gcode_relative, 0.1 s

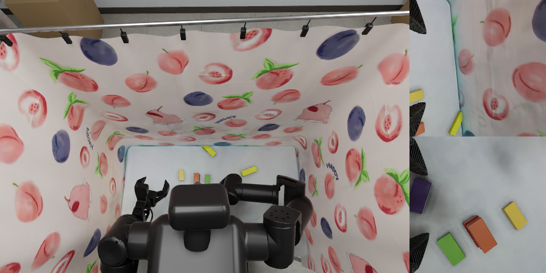R 194 -7 54, 19 28 -94, 84 -54 1, 85. L 269 225 222, 80 -12 -59, -15 -99 1, 95. Camera 37 -31 1448, 34 2 -94, 0 -100 -2

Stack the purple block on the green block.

T1 G91 G1 X-2.7 Y-0.8 Z-0.6 A0.1 B0.0 C-1.1 S84.4
